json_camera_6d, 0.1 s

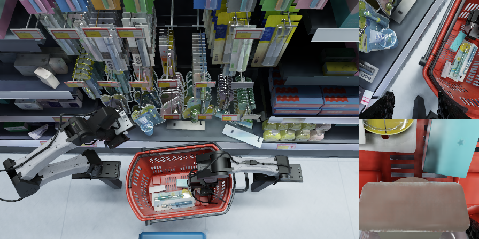R 131 364 1462, -7 40 91, -12 -91 39, 73. L -223 64 1086, 42 14 90, 51 78 -36, 41. Camera 1607, -2 -39 -92
{"right": {"position": [0.131, 0.364, 1.462], "rotation": [-0.990, 0.086, -0.111, -0.123, -0.911, 0.393], "gripper": 0.073}, "left": {"position": [-0.223, 0.064, 1.086], "rotation": [0.753, -0.604, -0.259, 0.507, 0.785, -0.357], "gripper": 0.041}}

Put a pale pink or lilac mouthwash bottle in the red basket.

{"right": {"position": [0.131, 0.364, 1.462], "rotation": [-0.990, 0.086, -0.112, -0.123, -0.911, 0.393], "gripper": 0.091}, "left": {"position": [-0.223, 0.064, 1.086], "rotation": [0.754, -0.603, -0.260, 0.505, 0.785, -0.357], "gripper": 0.043}}
